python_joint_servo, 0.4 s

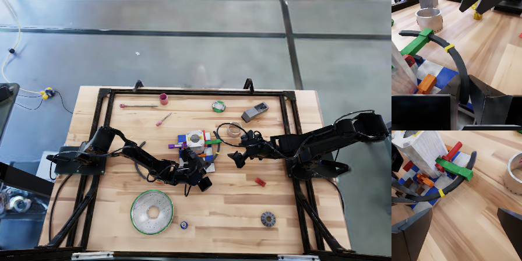R joints 4 68 23 -4 20 46, 37 -168 79, 30 63 -72, 69 -66 -29, 79. L joints -13 125 63 23 -39 -26, -16 -49 40, 47 -73 -49, -85 -53 -1, 10. Camera -314 6 1024, 42 0 -91, 1 -100 1
right.servo_j([0.073, 1.178, 0.401, -0.072, 0.341, 0.801])
right.gripper.move(0.079)
left.servo_j([-0.235, 2.176, 1.106, 0.404, -0.687, -0.449])
left.gripper.move(0.010)

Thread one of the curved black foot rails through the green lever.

right.gripper.move(0.080)
left.servo_j([-0.239, 2.211, 1.194, 0.300, -0.747, -0.526])
left.gripper.move(0.000)
